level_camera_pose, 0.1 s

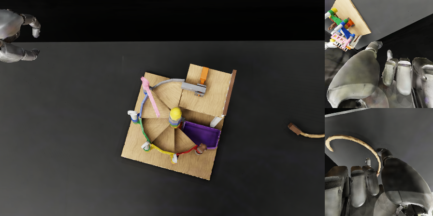R 500 991 138, 19 92 35, 62 17 -77, 34, tips -51 -72 197, -47 -115 197, -26 -77 96, -8 -80 90, 10 -86 79. L -292 779 312, 26 97 3, -10 0 100, 29, tips -47 77 194, -46 114 194, -25 79 99, -6 81 93, 14 87 84. Camera 1030, 0 98 20, 100 0 0
R625748284519592535562517423034t500500500i500500500m500500500r500500500l500500500 L427695328526597503490500600029t500500500i500500500m500500500r500500500l500500500

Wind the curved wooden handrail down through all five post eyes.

R625748284519592535562517423032i500501500 L427695328526597503490500600031
